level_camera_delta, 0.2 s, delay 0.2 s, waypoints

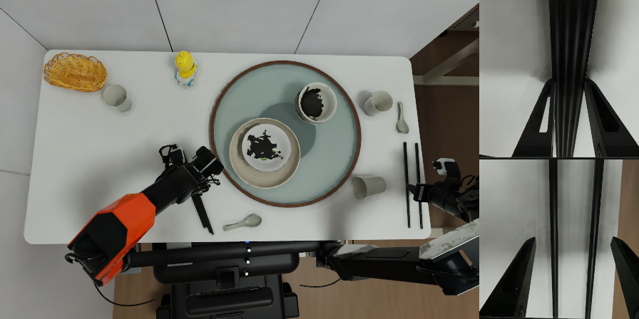R 579 819 63, 2 93 37, 100 0 -6, 61. L -98 840 63, -2 100 4, 93 0 37, 24. Camera 853, 5 98 17, 100 -5 0

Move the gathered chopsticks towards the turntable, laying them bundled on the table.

R501501501500500500501 L500500500500499500506
